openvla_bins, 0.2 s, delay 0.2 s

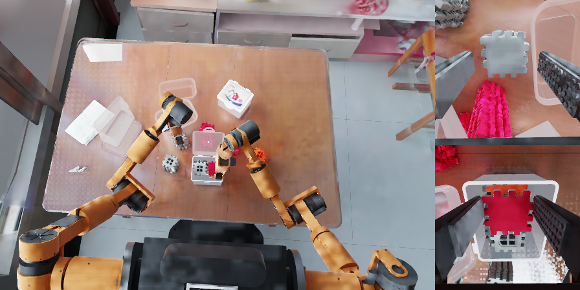R 0 88 1308, -12 29 95, -5 95 -30, 51. L -155 -43 1344, 0 29 96, -31 -91 28, 65. Camera 1376, 1 -30 -95

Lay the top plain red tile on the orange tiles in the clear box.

129 130 135 128 128 128 170 128 129 132 128 128 128 237
